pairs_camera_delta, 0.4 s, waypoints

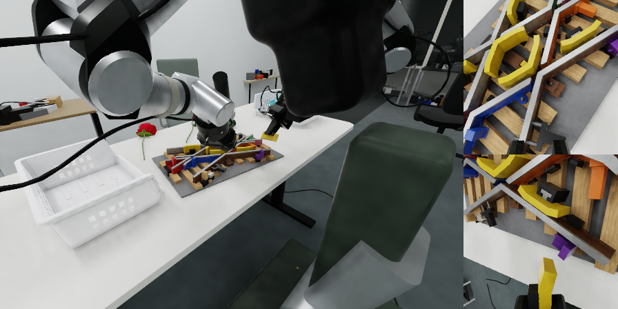R 147 -80 820, -53 84 9, 60 30 74, 16. L -43 -30 723, 6 38 92, 94 28 -18, 22. Camera 447, 0 -88 -48

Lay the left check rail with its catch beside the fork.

R: position x=-8 y=-1 z=-1 rotation rx=-1.7 ry=+0.8 rz=+1.4 grip=-16 | L: position x=+0 y=-2 z=-1 rotation rx=+1.3 ry=-1.0 rz=-5.3 grip=-1
